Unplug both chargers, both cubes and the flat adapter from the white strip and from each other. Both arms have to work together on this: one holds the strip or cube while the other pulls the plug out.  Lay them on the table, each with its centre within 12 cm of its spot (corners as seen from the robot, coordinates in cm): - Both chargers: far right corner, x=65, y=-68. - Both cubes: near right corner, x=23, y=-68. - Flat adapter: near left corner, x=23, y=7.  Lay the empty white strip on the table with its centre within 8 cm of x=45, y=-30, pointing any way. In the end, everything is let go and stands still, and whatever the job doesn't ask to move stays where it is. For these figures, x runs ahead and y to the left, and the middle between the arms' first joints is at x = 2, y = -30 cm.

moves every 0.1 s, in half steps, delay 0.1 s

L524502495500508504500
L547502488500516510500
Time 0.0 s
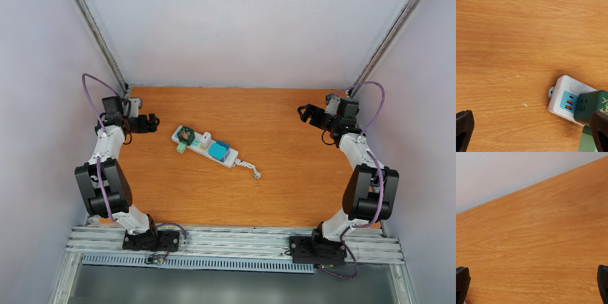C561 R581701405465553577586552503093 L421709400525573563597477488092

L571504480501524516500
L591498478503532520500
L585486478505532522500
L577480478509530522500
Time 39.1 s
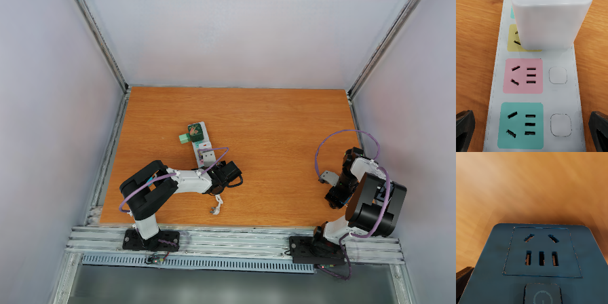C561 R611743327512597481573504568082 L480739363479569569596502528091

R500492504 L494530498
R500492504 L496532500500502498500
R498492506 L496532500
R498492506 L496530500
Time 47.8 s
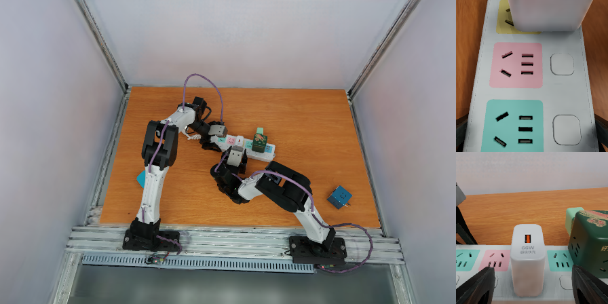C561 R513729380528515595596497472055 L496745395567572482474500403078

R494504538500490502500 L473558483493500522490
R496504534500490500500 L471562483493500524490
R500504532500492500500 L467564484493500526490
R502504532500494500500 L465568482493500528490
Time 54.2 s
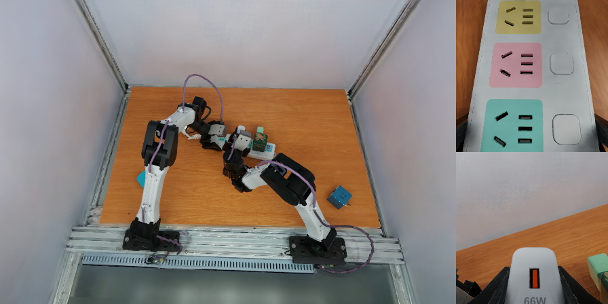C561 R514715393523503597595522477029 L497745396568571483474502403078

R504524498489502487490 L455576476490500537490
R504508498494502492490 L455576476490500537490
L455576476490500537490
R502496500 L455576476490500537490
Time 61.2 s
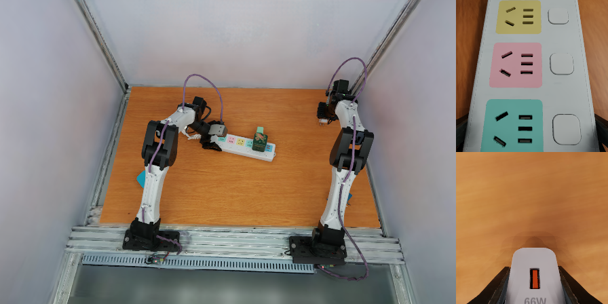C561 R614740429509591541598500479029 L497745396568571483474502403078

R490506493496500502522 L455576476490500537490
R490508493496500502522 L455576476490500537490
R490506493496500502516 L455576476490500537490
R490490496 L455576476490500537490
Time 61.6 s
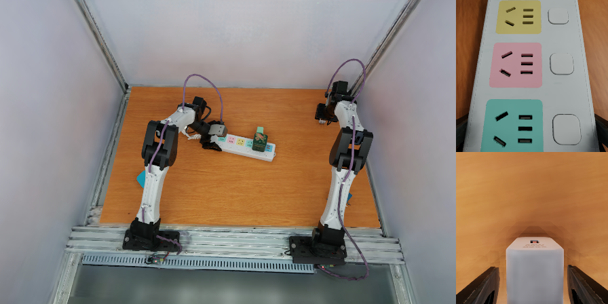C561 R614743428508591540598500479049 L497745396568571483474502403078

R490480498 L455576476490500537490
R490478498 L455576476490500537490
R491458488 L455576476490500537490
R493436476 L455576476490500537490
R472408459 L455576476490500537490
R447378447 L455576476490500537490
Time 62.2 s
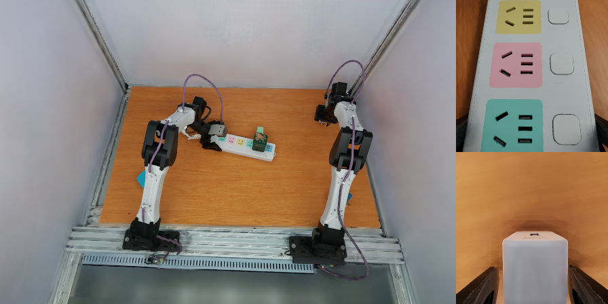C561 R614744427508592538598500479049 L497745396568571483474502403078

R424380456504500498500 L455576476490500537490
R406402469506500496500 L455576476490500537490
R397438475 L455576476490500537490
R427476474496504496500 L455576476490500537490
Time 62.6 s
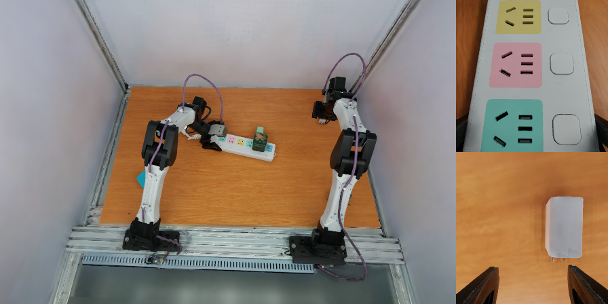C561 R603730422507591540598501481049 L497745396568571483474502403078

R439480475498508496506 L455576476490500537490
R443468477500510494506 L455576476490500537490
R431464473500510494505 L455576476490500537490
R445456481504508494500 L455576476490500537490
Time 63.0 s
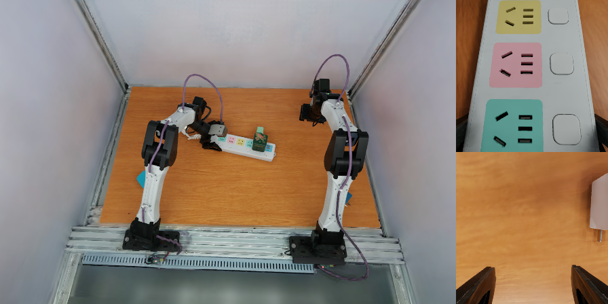C561 R592732419507593536598500481055 L497745396568571483474502403078

R433452479504506494500 L455576476490500537490
R435454475504506494500 L455576476490500537490
R427456472502508494500 L455576476490500537490
R445460473502508494500 L455576476490500537490
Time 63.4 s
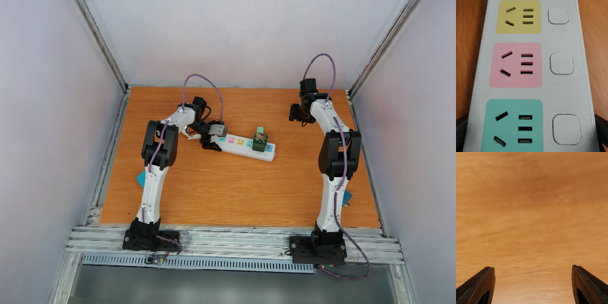C561 R580730418508593537598499481055 L497745396568571483474502403078

R441460473502508494505 L455576476490500537490
R441458473502508494505 L455576476490500537490
R430456469502508492500 L455576476490500537490
R447454475502508494500 L455576476490500537490
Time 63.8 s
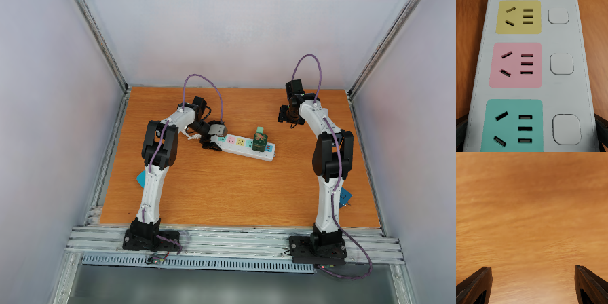C561 R569730415509593535598498481060 L497745396568571483474502403078

R441450479504508494500 L455576476490500537490
R441446485506508494500 L455576476490500537490
R431446485506510494500 L455576476490500537490
R449456486506508494500 L455576476490500537490
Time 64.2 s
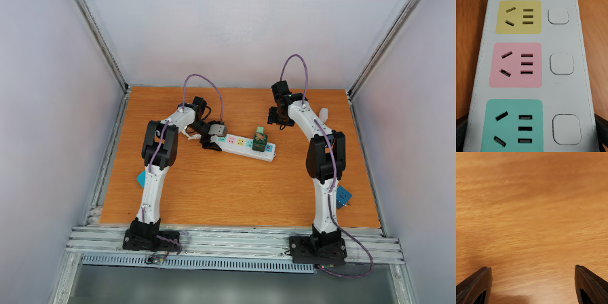C561 R557727412510593535598496482060 L497745396568571483474502403078

R441470481502508492505 L455576476490500537490
R443486477498508490505 L455576476490500537490
R433486477496508490500 L455576476490500537490
R449494480496508490500 L455576476490500537490
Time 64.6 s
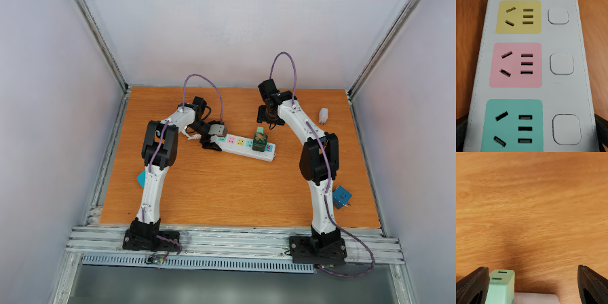C561 R546722411510592537598497481064 L497745396568571483474502403078

R467520474492508492500 L455576476490500537490
R489538473490510493500 L455576476490500537490
R495546476488508493500 L455576476490500537490
R497552478488508493500 L455576476490500537490
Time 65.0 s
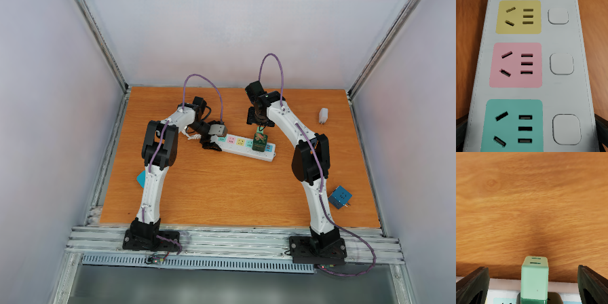C561 R537723409510593535598497481064 L497745396568571483474502403078

R501544480490506491500 L455576476490500537490
R501538480490504493500 L455576476490500537490
R501532480492504494500 L455576476490500537490
R503532480492504494500 L455576476490500537490
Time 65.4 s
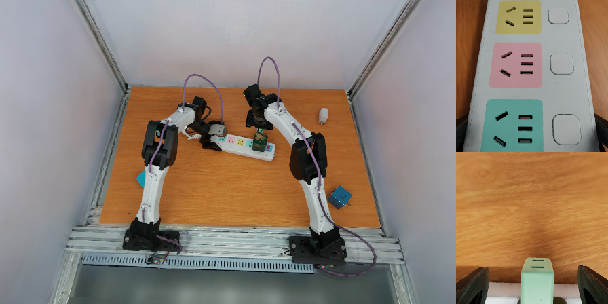C561 R537728408511594532598495479064 L497745396568571483474502403078

R503536480492504494500 L455576476490500537490
R499536484492502494500 L455576476490500537490
R497534486494502496500 L455576476490500537490
R495534488494502496500 L455576476490500537490
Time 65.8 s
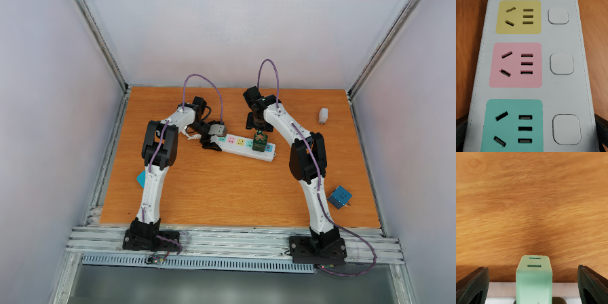C561 R537731406512595529598494479064 L497745396568571483474501403078

R495528488494502496500 L455576476490500537490
R496520490 L455576476490500537490
R496516490 L455576476490500537490
R496508492 L455576476490500537490
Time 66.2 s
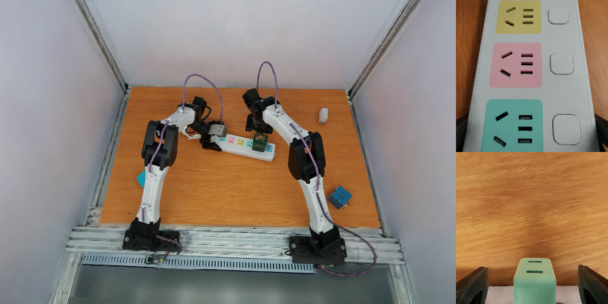C561 R537734406513595527597493479064 L497745396568571483474501403078

R496506492 L455576476490500537490
R496506492 L455576476490500537490
R496506492 L455576476490500537490
R500504494 L455576476490500537490
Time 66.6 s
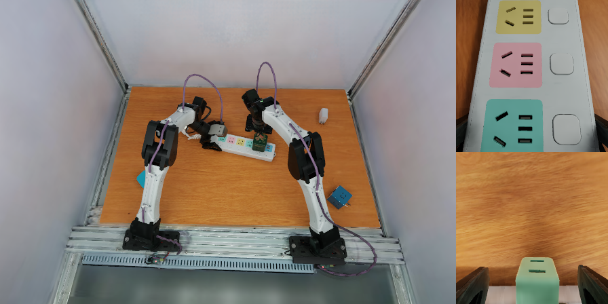C561 R537734406513595527597493478064 L497745396568571483474501403078

R502504496 L455576476490500537490
R506500496 L455576476490500537490
R506500498 L455576476490500537490
R506498498 L455576476490500537490
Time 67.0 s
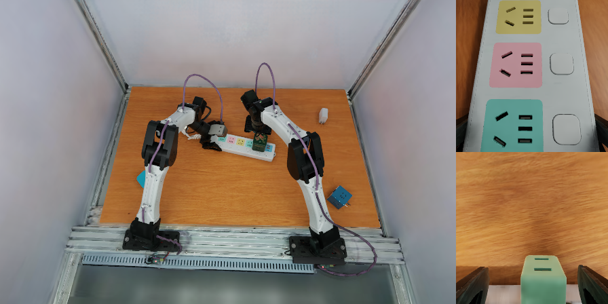C561 R536735405513595527597492478064 L497745396568571483474501403078

R506498498 L455576476490500537490
R504498498 L455576476490500537490
R504498500 L455576476490500537490
R504498500 L455576476490500537490
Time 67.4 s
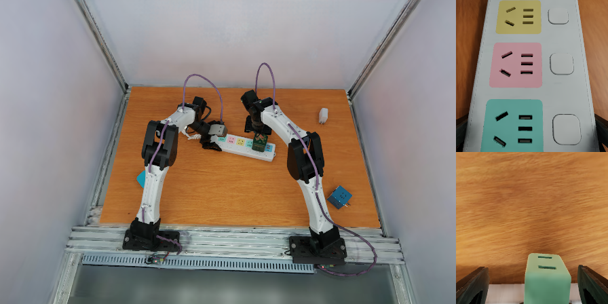C561 R536735405514596526597492478064 L497745396568571483474501403078

L455576476490500537490
L455576476490500537490
L455576476490500537490
R510498500502506500470 L455576476490500537490
R518498497502512500470 L455576476490500537490
R514498497500512502460 L455576476490500537490
R506498494500508504474 L455576476490500537490
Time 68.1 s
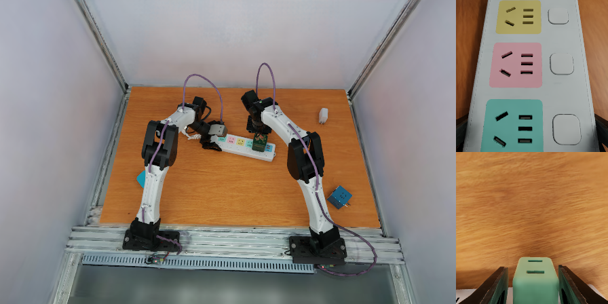C561 R538735405517595527596490476032 L497745396568571483474501403078

R500496492498504506482 L455576476490500537490
R500496492498502504484 L455576476490500537490
R500496492498502504484 L455576476490500537490
R498496492498502504484 L455576476490500537490
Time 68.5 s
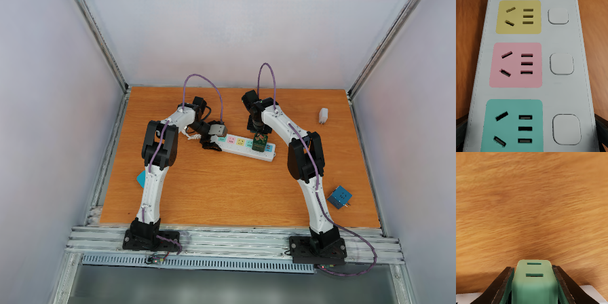C561 R539735405517595527596490474026 L497745396568571483474501403078

R502490510504502504490 L457574472490502535490
R507484528510504504490 L458574466490504535490
R510476548516504503490 L460572458488508533490
R513470567522506503490 L461568450485512531490
R518462589528508503490 L463568444485514531490
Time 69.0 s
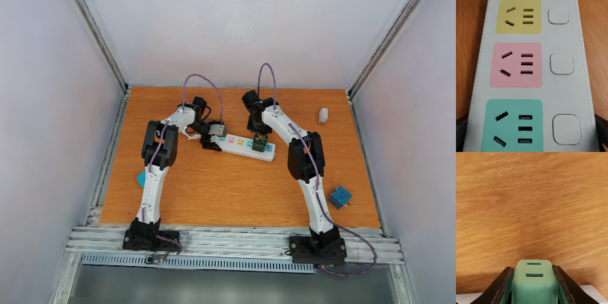C561 R539735405517595527596491473026 L497745396568571483474501403078

R521454609536508502490 L463566440485516529490
R530446629546510502490 L463566440485516529490
R537436648556512503490 L463566440485516529490
R537436646558512503490 L463566440485516529490
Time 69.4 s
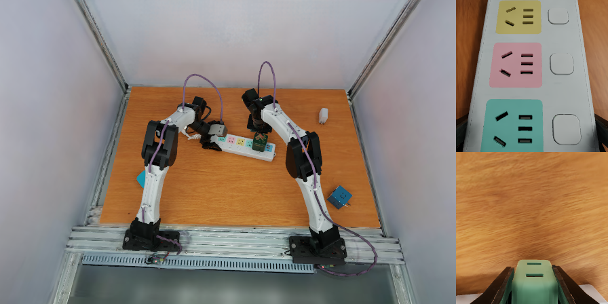C561 R539736406517596524596490473026 L496745396568571483475501403078

R537436640556512501490 L465566436485518529490
R538436630556512501490 L465568432485520529490
R566438625552510501490 L465566434485520531490
R578460580534502498490 L467568438483516531490
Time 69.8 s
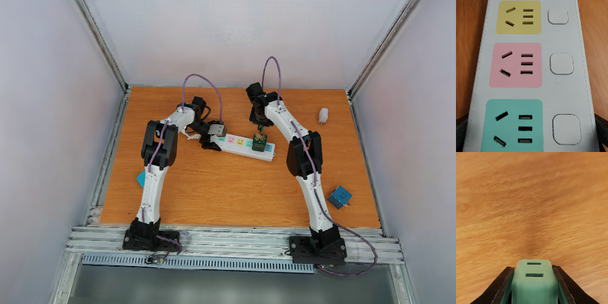C561 R543732417516592535594496468026 L496745396568571483474502404078

R579470552524494499490 L467568442483514531490
R584460540522490501490 L471560449485512529490
R584442542524486505490 L476554455487510525490
R582432544526484507490 L478546463489508523490
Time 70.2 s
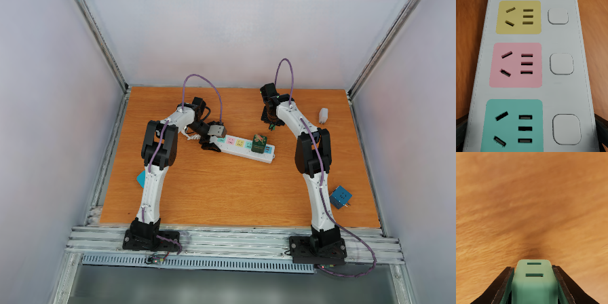C561 R557737420519592535594494465026 L496745395568571481472501404078

R554436545526484507490 L480546463489508521490
R554446539522484505490 L487534471491504516490
R556456535520482505490 L493522480493502510490
R570460531516482505490 L500510490494500506490
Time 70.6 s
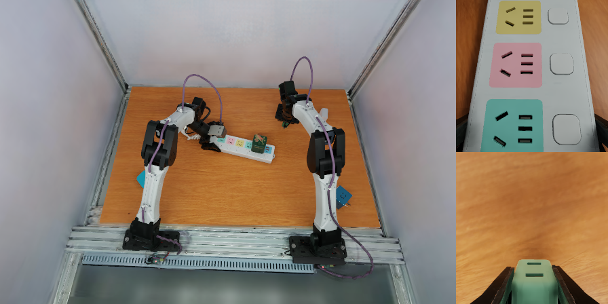C561 R570735421516591538594498467026 L496745395568571481472501404078

R556456531518484503490 L500508490496500506490
R566452537520486503490 L502502496496498504490
R564456537520484503490 L506496500498496500490
R574460536520482503490 L508488504498496498490
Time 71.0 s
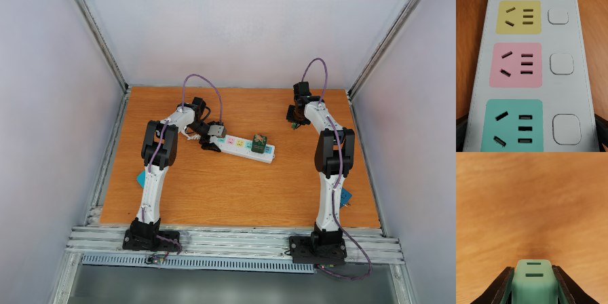C561 R581736420513592537595499470026 L496745395568571481472501404078

R568476541520482503490 L508490504
R562488543520486501490 L508490504
R542492548520486499490 L508490504
R526498549518486499490 L508490504
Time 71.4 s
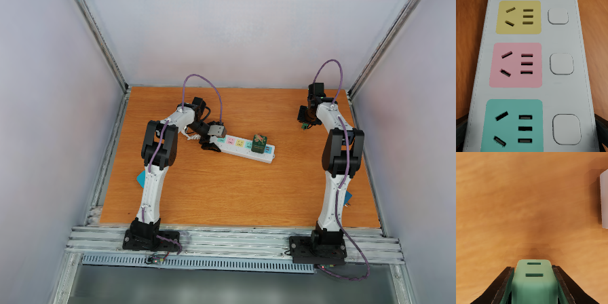C561 R593737421510592538596501472026 L496745395568571481472501404078

R514502543516486499490 L508490504
R508512542512488499490 L508490504
R508518542512490499490 L508490504
R512520541512492499490 L508490504
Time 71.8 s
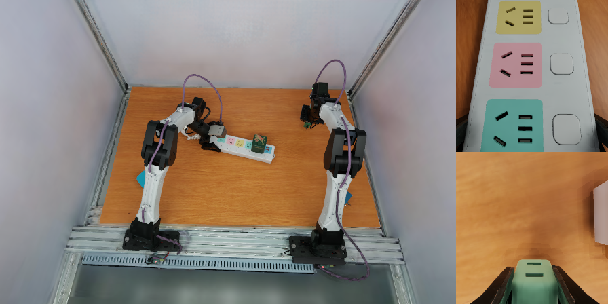C561 R594738422509591540597502475026 L496745395568571481472501404078

R514514543514494499490 L508490504
R514508545514494497490 L506490502
R512506545514494497490 L506490502
R512506545514494497490 L504492502
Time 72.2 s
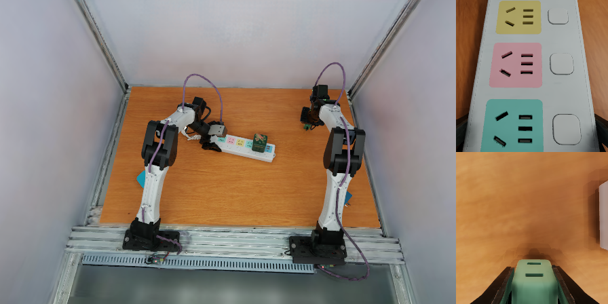C561 R596742423508591540597502475026 L496745395568571482474500403078

R510502546516494497490 L504492502
R510502542514494497490 L502492502
R510502540514494497490 L502492500
R510504538512494499490 L502492500
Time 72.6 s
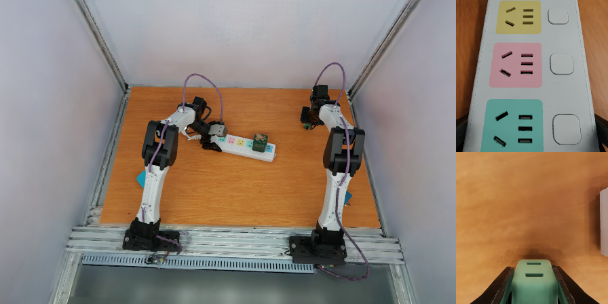C561 R596742424508591541597502476026 L497745395568571482474500403078

R510504538512494499490 L502492500
R508504536512494499490 L502492500
R508504532510496498490 L502492500
R503504520506498498490 L502492500
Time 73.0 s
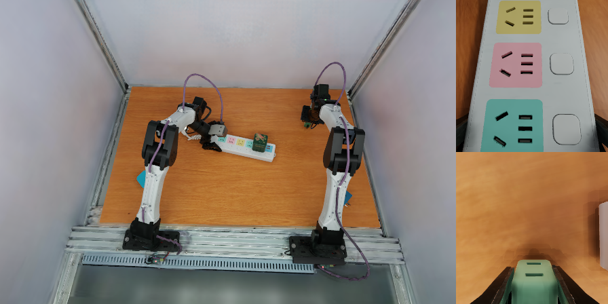C561 R597742427508590544597503477026 L497745395568571482474500403078

R500506510 L502492500
R500506504 L502494500
R500506502 L502492502
R500506500 L502494502
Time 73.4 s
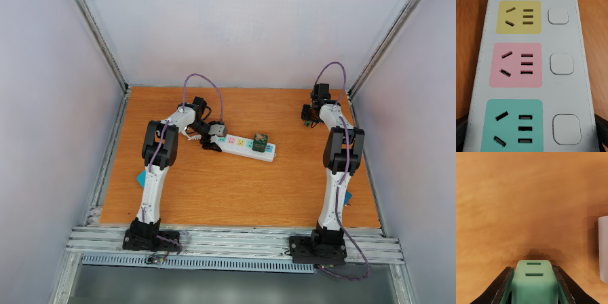C561 R597742428508589546597503478026 L497745395568571482474500403078

R498506498 L502494502
R498506498 L502494502
R498506498 L502494502
R498506498 L502494502
R498506498 L502494502
R498506498 L502494502
R498506498 L502494502
R498506496 L502496500
R498506496 L500496500
R498506496
R498506496
R496498498500498502505 L500498498500500500515
